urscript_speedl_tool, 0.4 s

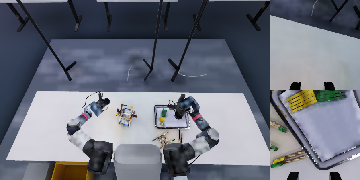R 370 1182 462, 0 100 0, 51 0 86, 35. L -307 1256 653, 15 72 68, 96 -28 8, 24. Camera 1400, -1 85 53, 100 1 0

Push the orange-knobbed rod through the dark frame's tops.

speedl(in_tool([0.000, 0.000, 0.000, 0.00, 0.00, 0.00]), a=5) # right
rq_move(54) # right
speedl(in_tool([-0.030, 0.022, -0.008, -0.14, 0.00, 0.20]), a=5) # left
rq_move(122) # left
